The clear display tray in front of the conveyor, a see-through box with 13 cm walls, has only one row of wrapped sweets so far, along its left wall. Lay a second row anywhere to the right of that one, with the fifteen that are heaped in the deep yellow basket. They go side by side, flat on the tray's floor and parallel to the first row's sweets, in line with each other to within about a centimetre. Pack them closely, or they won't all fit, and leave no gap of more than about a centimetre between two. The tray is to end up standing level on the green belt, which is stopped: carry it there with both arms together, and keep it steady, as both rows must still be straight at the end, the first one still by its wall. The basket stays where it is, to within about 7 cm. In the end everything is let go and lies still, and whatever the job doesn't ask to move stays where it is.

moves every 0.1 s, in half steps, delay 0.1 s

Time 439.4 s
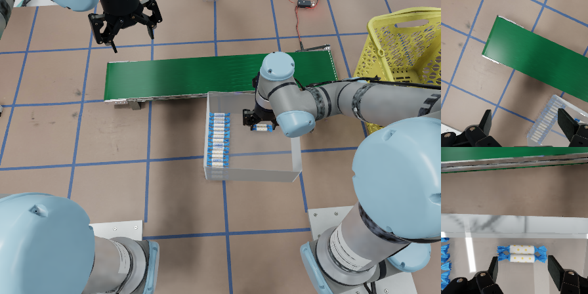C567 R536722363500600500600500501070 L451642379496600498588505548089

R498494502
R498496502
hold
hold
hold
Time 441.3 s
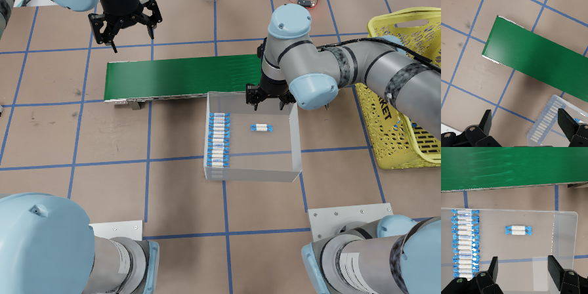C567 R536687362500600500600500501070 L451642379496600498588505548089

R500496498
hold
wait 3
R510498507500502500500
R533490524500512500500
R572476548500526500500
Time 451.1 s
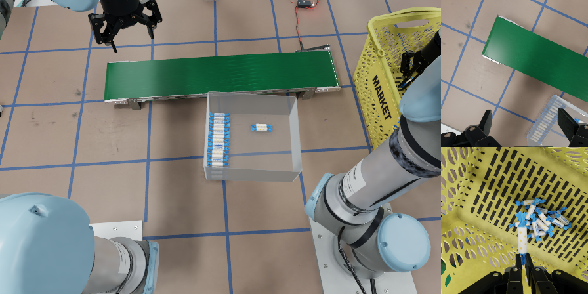C567 R638687382486599493556502417009 L451642379496600498588505548089

R461280450515468477491
R461316450513472481491
R468364460509480484491
R477412473507486490491
R487452483502492494491
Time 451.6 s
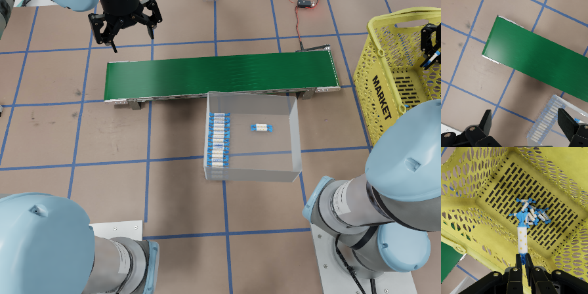C567 R633656376498600499569501427009 L451642379496600498588505548089

R492478492
R496490496
R496496500
R498498500
hold
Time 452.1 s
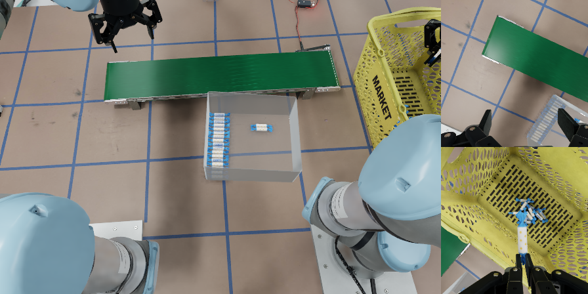C567 R632652374500600500571500429009 L451642379496600498588505548089

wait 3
R496504502500498500491
R484508507500488500491
R461516514500474500491
R435526521500456502491
R407536525500436502491
R380546528500418502491
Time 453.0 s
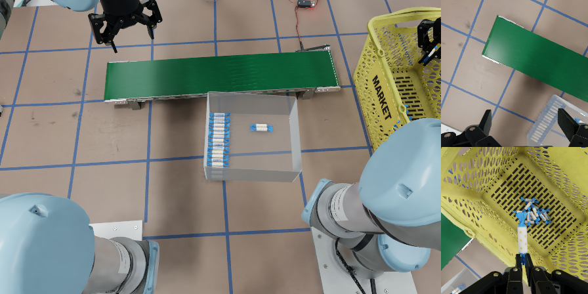C567 R628653375500600500577500436009 L451642379496600498588505548089

R354556526500402502491
R331562521500388500491
R311568514500376500491
R296574503500368500491
R284576490500360500491
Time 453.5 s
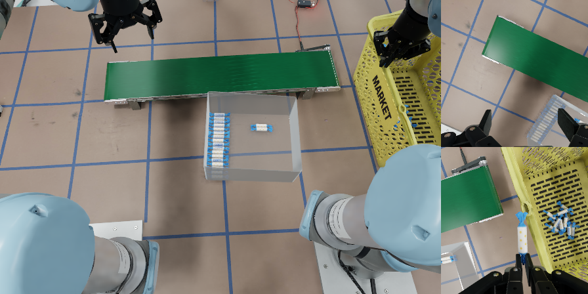C567 R606661379500600500599500483009 L451642379496600498588505548089

R279578476500356500491
R278580460500354500491
R281578444500354500491
R289576431500356500491
R300574419500362500491
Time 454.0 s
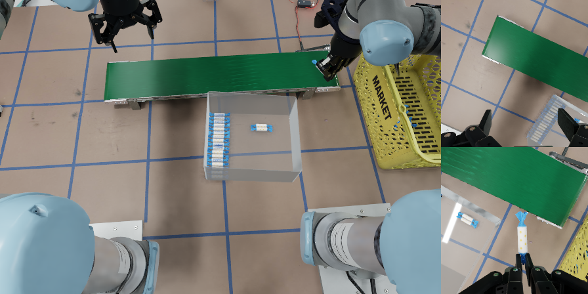C567 R573672376500600500584500555009 L451642379496600498588505548089

R316568414500370500491
R336564411498380500491
R356556412498394500491
R382548420498408500491
R406540431500426500491
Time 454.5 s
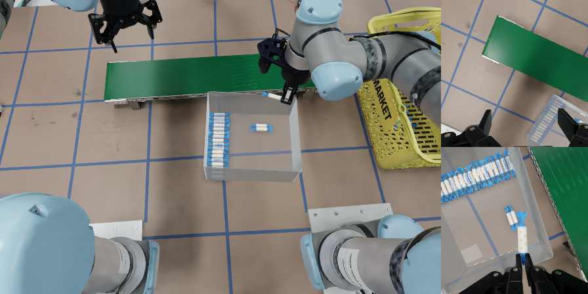C567 R546682364500600500532500595009 L451642379496600498588505548089

R433530448500446500491
R458520466500466500491
R477512479500480500491
R489508489500490500491
R494504494
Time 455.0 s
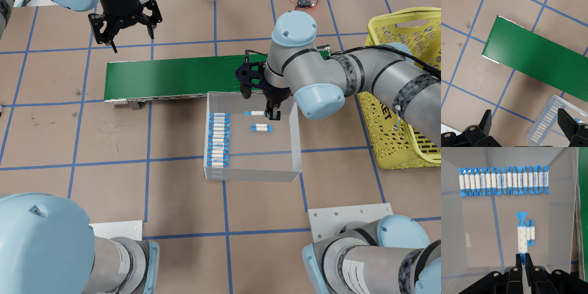C567 R536686357500600500505500600009 L451642379496600498588505548089

R498504496
hold
hold
hold
hold
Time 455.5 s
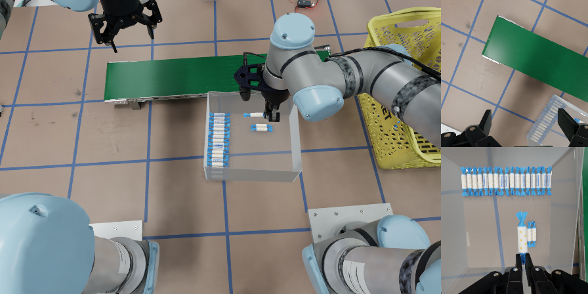C567 R536686356500600500504500600009 L451642379496600498588505548089

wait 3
R500514504
R497550512
R497602518
R497650520
R499680514
R504682504
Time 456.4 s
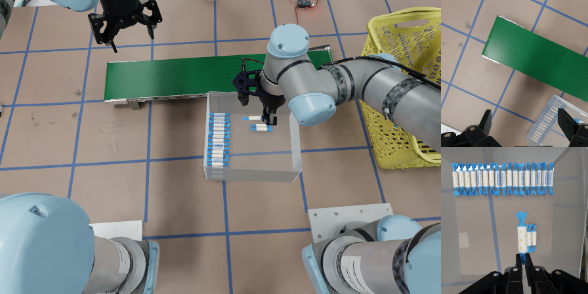C567 R535697358500600500504500600009 L451642379496600498588505548089

R504652498
R504604494
R504562494
R502534496
R502516498
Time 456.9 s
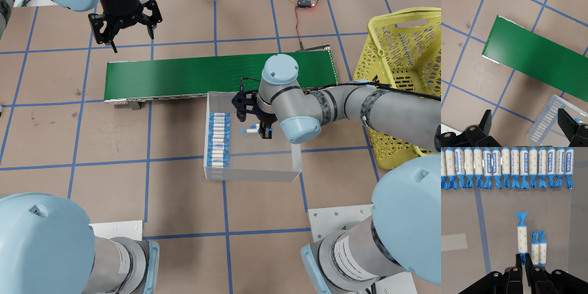C567 R535717358500600500504500600009 L451642379496600498588505548089

R502508500
R502504500
hold
hold
hold
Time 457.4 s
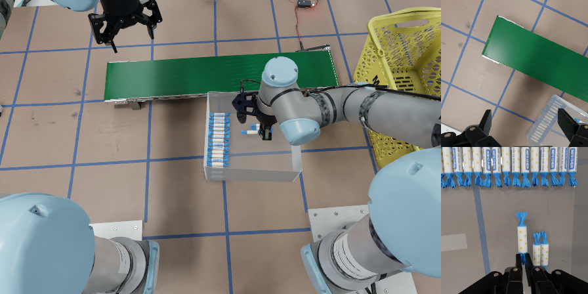C567 R536718358500600500504500600009 L451642379496600498588505548089

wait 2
R500512500
R500524500
R500534502
R500534500
R500530500
R499520512
R501514524
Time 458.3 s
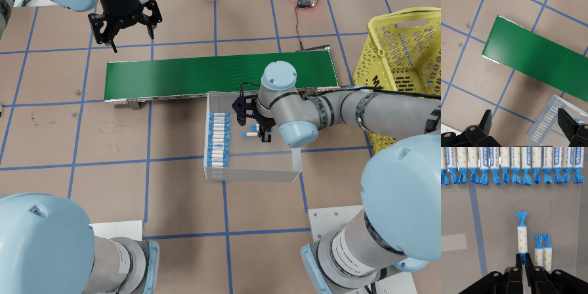C567 R536722358500600500504500600009 L451642379496600498588505548089

R500508530
R509502526
R517500517
R526498507
R528498501
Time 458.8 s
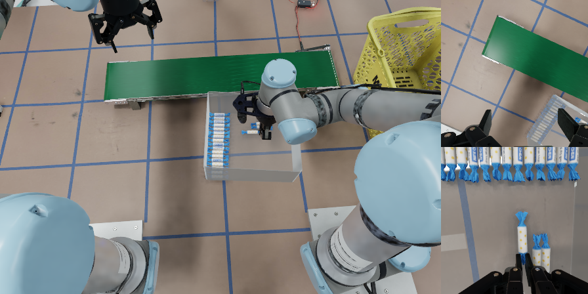C567 R537724361500600500504500600009 L451642379496600498588505548089

R530498496
R528498495
R526498495
R524498495
R522500495
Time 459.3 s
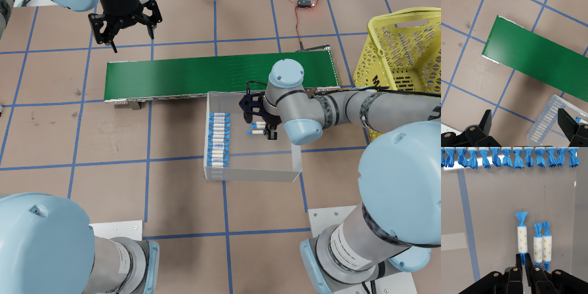C567 R541724361500600500504500600009 L451642379496600498588505548089

R518500497
R514500497
R510498499
R506498500
R502498500500500500514
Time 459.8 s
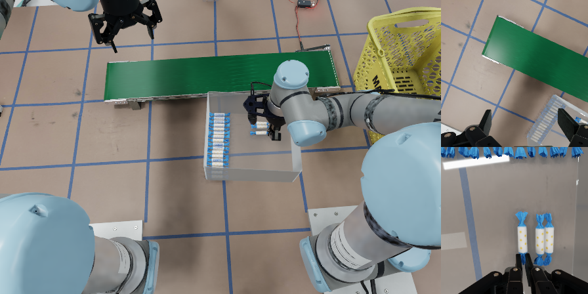C567 R544724360500600500504500600009 L451642379496600498588505548089

R500498500500500500512
R500498500500500500512
R500498500500500500512
R500498500500500500507
hold
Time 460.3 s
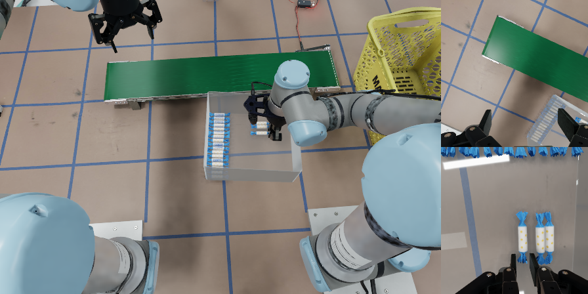C567 R544724360500600500504500600022 L451642379496600498588505548089

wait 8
R500488500
R500476500
R500468500
R500472500
R500480500
R500488500
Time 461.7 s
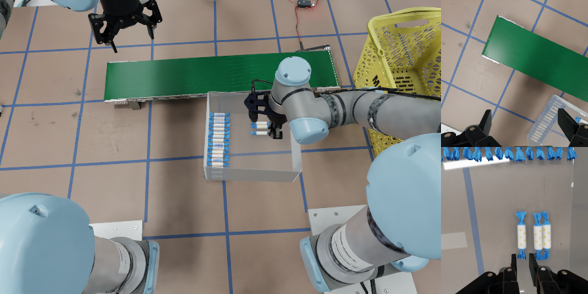C567 R544721360500600500504500600021 L451642379496600498588505548089

R500494500
hold
hold
hold
hold
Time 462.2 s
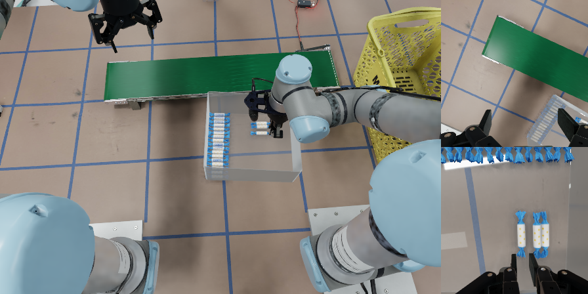C567 R544719360500600500504500600021 L451642379496600498588505548089

hold
R500488500
R498452500
R496400494
R495348484
R496314468
R498308456
R500338456
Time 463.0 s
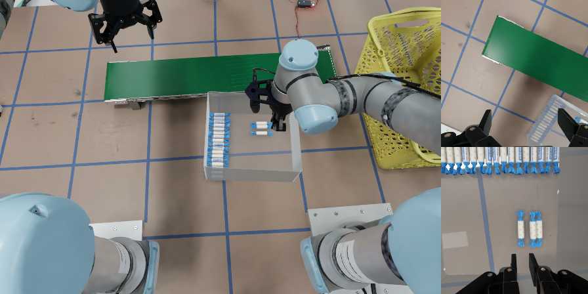C567 R544704359500600500504500600021 L451642379496600498588505548089

R502386464
R501432476
R501464486
R500482492
R500492496
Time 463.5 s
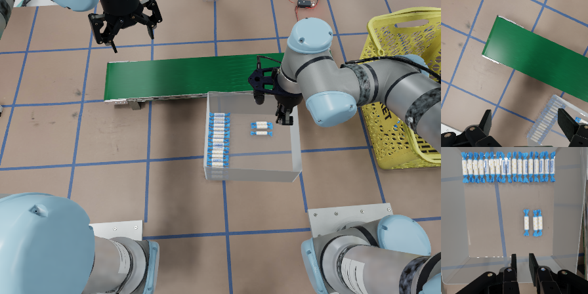C567 R544687354500600500504500600021 L451642379496600498588505548089

R500496498
hold
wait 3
R504498504500504500500
R515494515500514500500
R534486532500530500500
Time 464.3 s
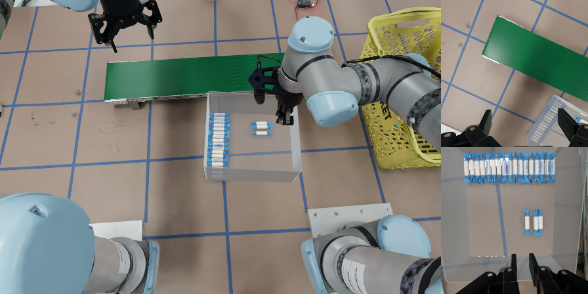C567 R544686354500600500504500600021 L451642379496600498588505548089

R559476551500550500500
R584464569500570500500
R612454584500588500500
R639444594500606500500
R667436597500620500500
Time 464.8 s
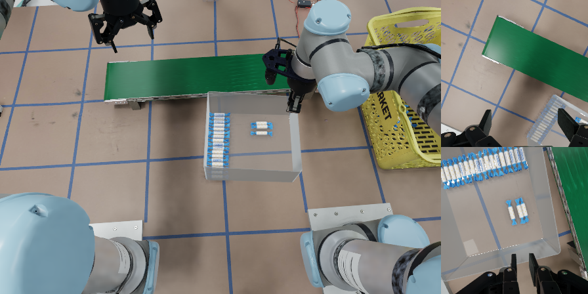C567 R553682362500600500531500595021 L451642379496600498588505548089

R691430596500634500500
R712424589500642500500
R728420578500650500500
R739416563500652500500
R686436542500618500500
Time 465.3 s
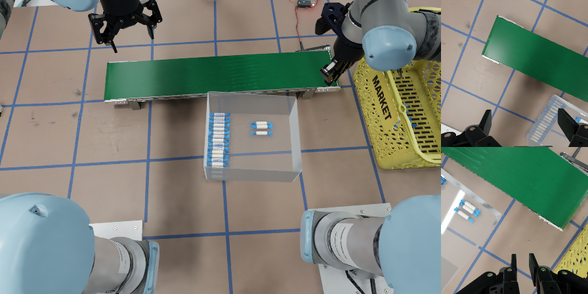C567 R582671376500600500585500553021 L451642379496600498588505548089

R689436526500616500500
R690436514500618500500
R702432503500624500500
R709430491500628500500
R701432481500624500500
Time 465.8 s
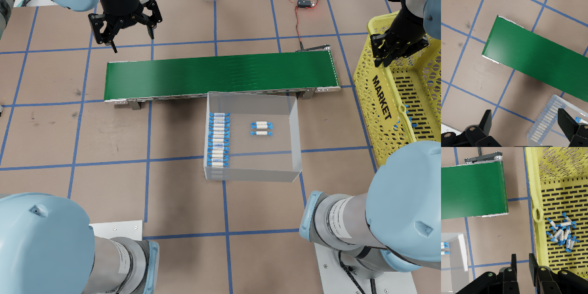C567 R611661381500600500600500490021 L451642379496600498588505548089

R684438474500614500500
R660446468500598500500
R630456471500580500500
R595468475500558500500
R561480483500538500500
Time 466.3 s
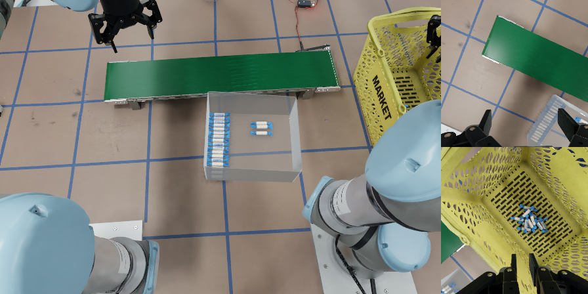C567 R637651377500600501579500439021 L451642379496600498588505548089

R535490490500522500500
R518496493500510500500
R510500497
R506500498
R504500498
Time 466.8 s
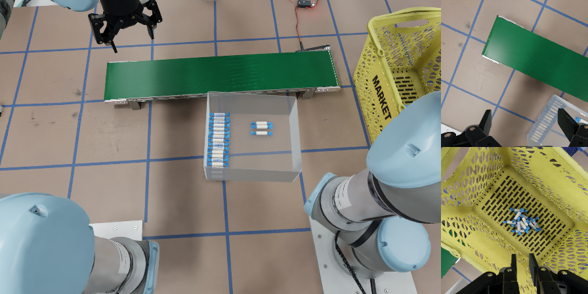C567 R643650376500600501571500429021 L451642379496600498588505548089

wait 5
R500502502
R502504502500496500500
R504510504500492500500
R506514506500484500500
R510522509500476500500
